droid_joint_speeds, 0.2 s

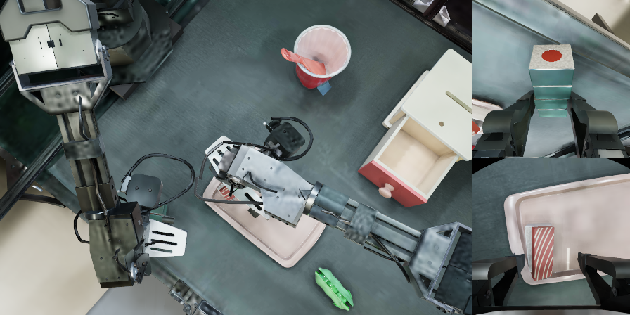R joints 9 49 -42 -1 84 111, -95 88 54, 3 -2 -100, -19 -98 2, 64. L joints -44 30 2 7 82 -165, -237 186 27, 38 21 -90, -48 88 0, 37. Camera -189 37 865, 16 11 -98, 61 -80 1

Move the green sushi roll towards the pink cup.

[0.16, -0.50, 0.93, -0.22, -0.42, -0.16, 0.00, 0.00, 0.00, -0.01, 0.00, 0.01, 0.00, 1.00]
